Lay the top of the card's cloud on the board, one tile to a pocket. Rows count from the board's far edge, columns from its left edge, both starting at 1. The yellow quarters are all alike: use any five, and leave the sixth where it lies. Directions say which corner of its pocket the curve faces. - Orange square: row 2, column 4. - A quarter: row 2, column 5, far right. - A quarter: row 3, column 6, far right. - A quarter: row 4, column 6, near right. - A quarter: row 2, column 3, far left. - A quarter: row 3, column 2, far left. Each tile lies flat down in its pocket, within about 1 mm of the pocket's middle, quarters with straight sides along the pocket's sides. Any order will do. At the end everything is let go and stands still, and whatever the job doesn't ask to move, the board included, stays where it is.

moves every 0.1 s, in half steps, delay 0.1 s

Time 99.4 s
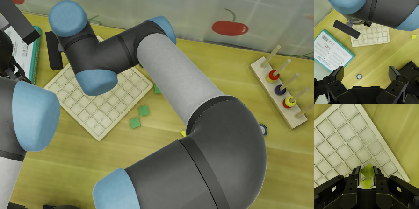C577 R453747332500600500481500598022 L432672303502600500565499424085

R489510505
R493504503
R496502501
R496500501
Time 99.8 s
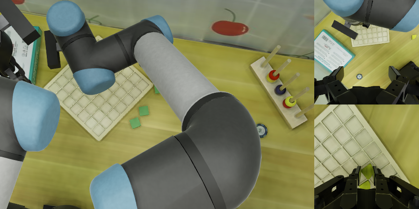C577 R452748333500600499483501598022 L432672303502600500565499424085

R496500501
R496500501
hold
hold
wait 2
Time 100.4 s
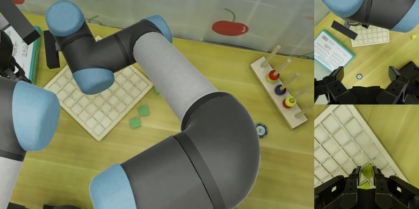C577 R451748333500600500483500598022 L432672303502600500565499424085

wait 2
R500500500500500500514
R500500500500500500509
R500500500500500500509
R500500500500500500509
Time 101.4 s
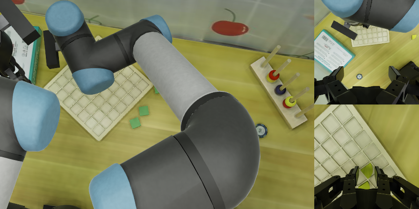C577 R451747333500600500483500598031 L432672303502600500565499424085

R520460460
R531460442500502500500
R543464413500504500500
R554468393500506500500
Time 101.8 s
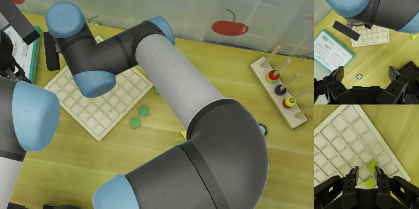C577 R454743328500600500483500599031 L432672303502600500565499424085

R565474370500508500500
R574480353500508500500
R582488338500508500500
R586492327500508500500
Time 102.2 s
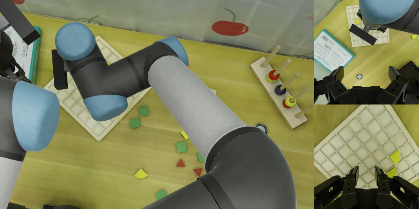C577 R461740313500600500486500599031 L432672303502600500565499424085

R591500321500508500500
R591504317500510500500
R591510319500510500500
R589514321500510500500
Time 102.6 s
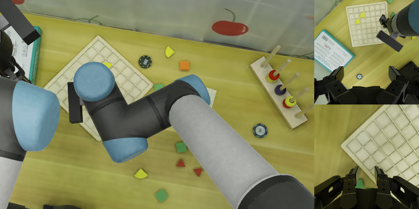C577 R472740291500600499490501599031 L432672303502600500565499424085

R585518332502508500500
R580522340502508500500
R571524359502506500500
R562526376
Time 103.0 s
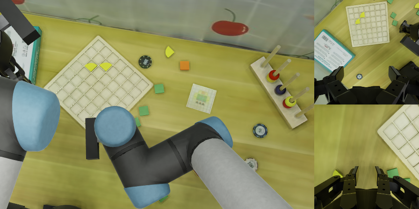C577 R482742272500600500493500600031 L432672303502600500565499424085

R551528402500504500500
R539530425
R525526451
R514522470
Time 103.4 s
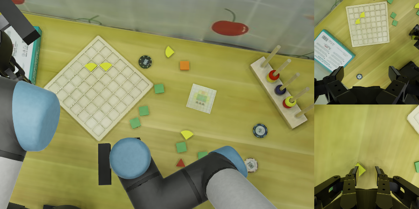C577 R488746261500600500495500600031 L432672303502600500565499424085

R509516483
R505510491
R503506492
R503504494
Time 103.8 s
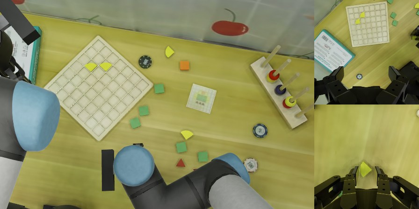C577 R488747259500600500495500600031 L432672303502600500565499424085

R503502496
R503502496
hold
hold
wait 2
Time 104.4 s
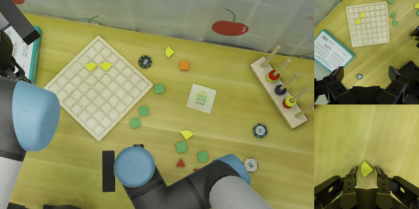C577 R489748258500600500495500600031 L432672303502600500565499424085

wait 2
R500504502
R500508502
R500510502
R500510502
R500508500
R500506500
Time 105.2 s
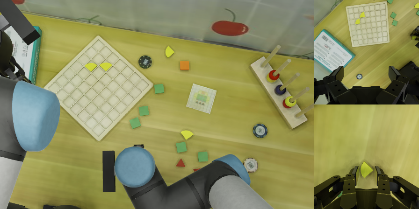C577 R489749259500600500495500600031 L432672303502600500565499424085

hold
hold
hold
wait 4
R500500500500500500493
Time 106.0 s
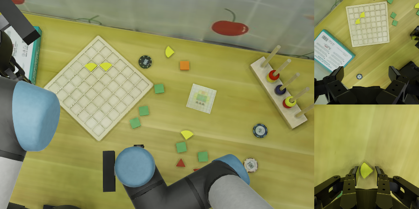C577 R489749259500600500495500600031 L432672303502600500565499424085

R500500500500500500493
R500498500500500500488
R500498500500500500488
R500498500500500500491
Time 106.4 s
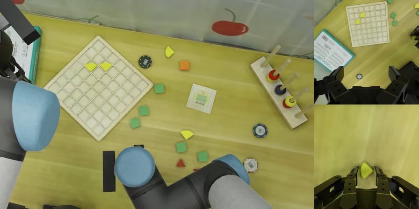C577 R489749259500600500495500600024 L432672303502600500565499424085

R500496500500500500495
R500488500500500500490
R500478500500502500490
R494462513500502500490
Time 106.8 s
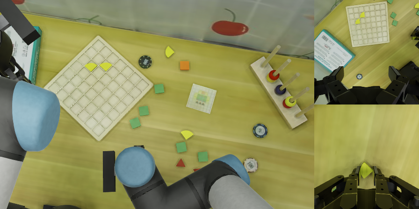C577 R489749258501600500495500600022 L432672303502600500565499424085

R488450525
R478450555
R468452580
R458460611
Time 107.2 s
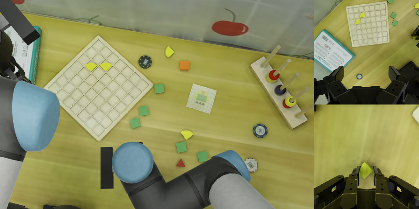C577 R488744261501600499496501600022 L432672303502600500565499424085

R448470634
R439482655
R435494668
R432506674
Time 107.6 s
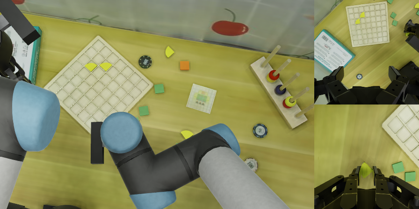C577 R481740278501600500496500600022 L432672303502600500565499424085

R432516674
R438526663
R442532649
R454538621
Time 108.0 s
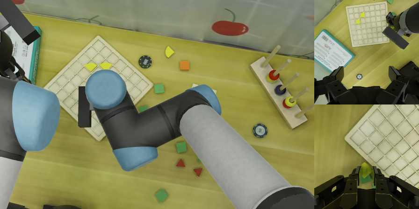C577 R473742298500600500496500600022 L432672303502600500565499424085

R464542596
R477536563
R486530538
R493522521
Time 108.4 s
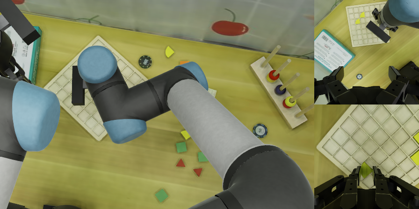C577 R469746308501600500496500600022 L432672303502600500565499424085

R496514512
R497508508
R497504506
R497502506
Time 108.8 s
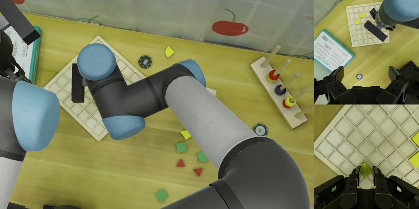C577 R469748309501600499496501600022 L432672303502600500565499424085

R499502504
hold
hold
hold
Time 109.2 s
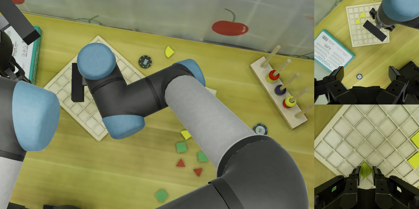C577 R469748310500600500496500600022 L432672303502600500565499424085

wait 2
R500500500500500500514
R500500500500500500509
R500500500500500500509
R500500500500500500509
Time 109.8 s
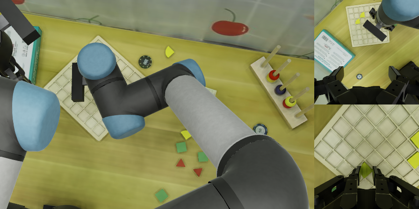C577 R469748310500600500496500600023 L432672303502600500565499424085

R500494500500500500509
R500488500
R511472494500490500511
R522456489500482500511
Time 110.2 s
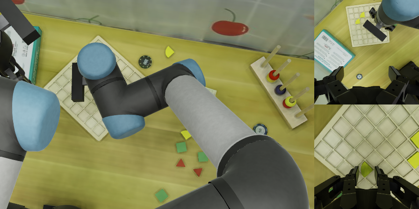C577 R469748310501600500496500600031 L432672303502600500565499424085

R550452475500460502511
R576454463500442500511
R609464447500418500506
R633472436500400500500
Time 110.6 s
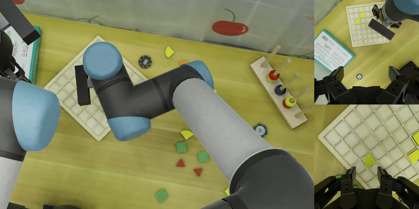C577 R475742307500600500478500598042 L432672303502600500565499424085

R652484425500384500500
R663494419500374500500
R668506417500370500500
R668516415500370500500
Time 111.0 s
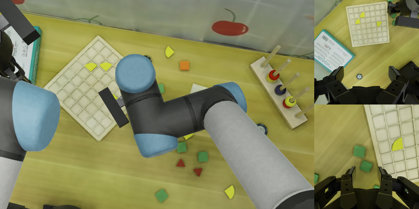C577 R494740299500600500435500576042 L432672303502600500565499424085

R657524422500380500500
R644530426500388500500
R616536440500410500500
R592540453500428500500
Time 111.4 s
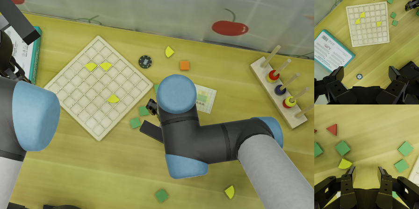C577 R510743291500600500409500541042 L432672303502600500565499424085

R559534466500454500500
R535528479500472500500
R518520486500486500500
R509512493500492500500
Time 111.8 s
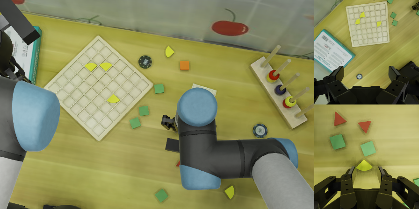C577 R519747287500600500402500518042 L432672303502600500565499424085

R505508495
R503504496
R501504496
R501502496
